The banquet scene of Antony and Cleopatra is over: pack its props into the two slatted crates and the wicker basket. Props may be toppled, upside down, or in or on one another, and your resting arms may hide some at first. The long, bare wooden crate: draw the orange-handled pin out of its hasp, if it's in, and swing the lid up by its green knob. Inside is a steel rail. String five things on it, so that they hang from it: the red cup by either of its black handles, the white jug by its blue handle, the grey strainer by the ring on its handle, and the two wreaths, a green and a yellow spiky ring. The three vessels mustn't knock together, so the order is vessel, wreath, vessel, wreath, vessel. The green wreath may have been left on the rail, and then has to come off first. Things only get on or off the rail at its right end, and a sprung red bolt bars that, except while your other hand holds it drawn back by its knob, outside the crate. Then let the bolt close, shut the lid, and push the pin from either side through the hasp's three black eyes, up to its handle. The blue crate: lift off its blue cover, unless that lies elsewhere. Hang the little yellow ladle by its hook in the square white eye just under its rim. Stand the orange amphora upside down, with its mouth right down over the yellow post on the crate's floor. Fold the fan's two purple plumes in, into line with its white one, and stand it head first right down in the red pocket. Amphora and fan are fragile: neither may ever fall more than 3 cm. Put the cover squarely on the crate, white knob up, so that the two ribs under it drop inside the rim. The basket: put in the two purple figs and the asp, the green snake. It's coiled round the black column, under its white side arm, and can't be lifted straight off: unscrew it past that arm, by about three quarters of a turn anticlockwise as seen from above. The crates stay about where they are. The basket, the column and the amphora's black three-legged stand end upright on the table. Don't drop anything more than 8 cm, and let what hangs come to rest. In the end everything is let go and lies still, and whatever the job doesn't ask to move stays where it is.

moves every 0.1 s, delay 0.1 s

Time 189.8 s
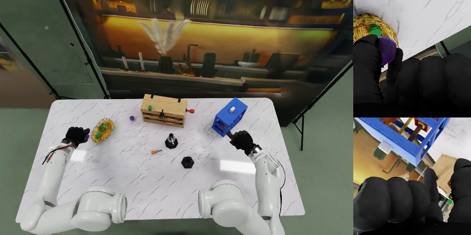C560 R580777379456583533529548417034e592743256 L370794388514598514499486599022e371728272

L522497511498525513490
L522500514498524514490
L526505519499523514490
L527510523500522515490
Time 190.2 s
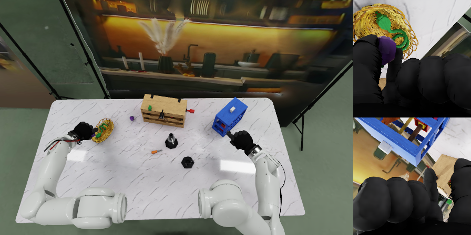C560 R580777379456583533529548417034e592743256 L377795392499600508533493594022e370726281

L524521520500517511490
L518528516500512507490
L509526507499506504490
L505517503
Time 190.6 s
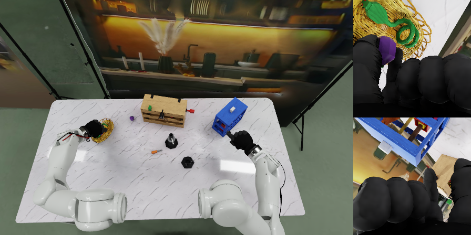C560 R580777379456583533529548417034e592743256 L385805399485598509554500584022e375731292

L501508501
L502504500
L501500501501500499520
L501500501501500499520
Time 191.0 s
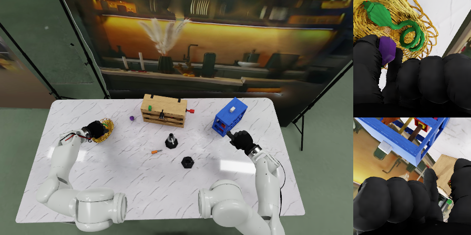C560 R580777379456583533529548417034e592743256 L385807399485598510554500584022e376732294

L501501500500500500515
hold
hold
hold
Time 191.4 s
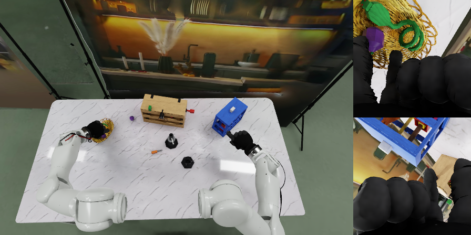C560 R580777379456583533529548417034e592743256 L385807399485598510554500584036e376731293

hold
L501487499
L502473499
L500464500
L500463499
L500478499
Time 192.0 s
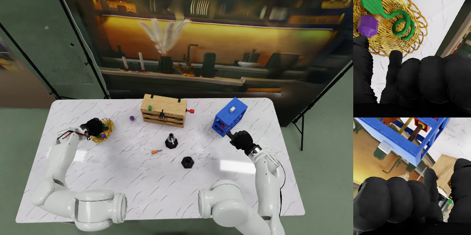C560 R580777379456583533529548417034e592743256 L386797399486598510553500585036e373729291

L499492500
hold
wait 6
L511503509500499500500
L522506518500498499500
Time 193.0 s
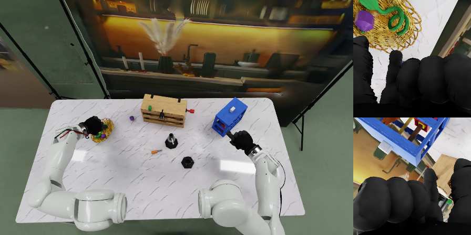C560 R580777379456583533529548417034e592743256 L386794399484598509553500585036e374729292

L541508530500497498500
L550509539500495499500
L558507543501495499506
L559506544501494499506
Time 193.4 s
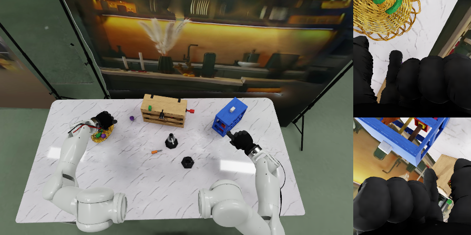C560 R580777379456583533529548417034e592743256 L404798413484598508547501588038e384737301

L556512543501492499505
L555518541501490499500
L544520531500491500500
L535516524500493499500
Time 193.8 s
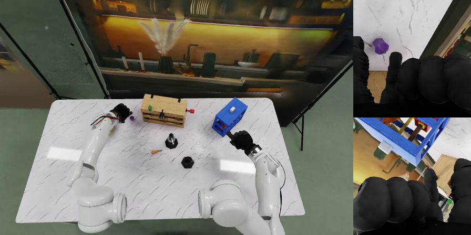C560 R580777379456583533529548417034e592743256 L421804427483598507536500593042e398742313

L516508513500496499500
L506502505
hold
L501499501
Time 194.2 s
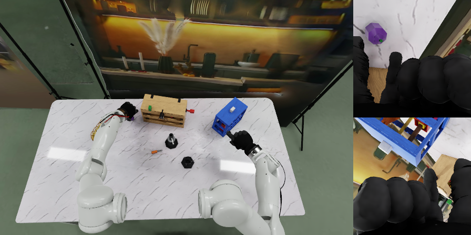C560 R580777379456583533529548417034e592743256 L427807432484598505531500595042e405743318

L502499501
L502499501
hold
hold
hold
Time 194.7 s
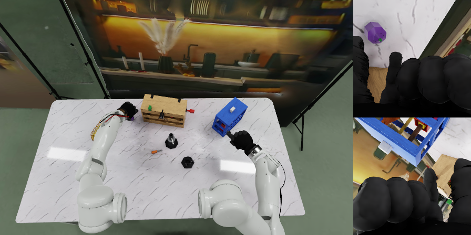C560 R580777379456583533529548417034e592743256 L427807432484598506532500595042e406744318

hold
L500512502501493500500
L500525504501486500500
L502531499499490499500
L501528498499495499500
L497515499
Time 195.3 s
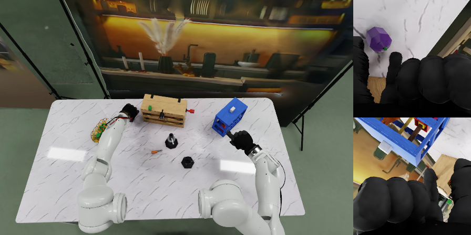C560 R580777379456583533529548417034e592743256 L428815433483598505519498598042e410745319

L500505499
L500500500500500500460
L500500500500500500460
L500500500500500500478
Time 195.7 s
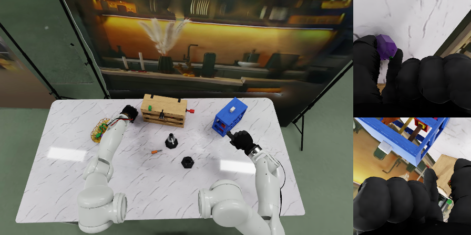C560 R580777379456583533529548417034e592743256 L427818433483599504518499598025e412746319

L500500500500500500478
L500500500500500500478
L500491500
L500482500
L498477501
L498477500
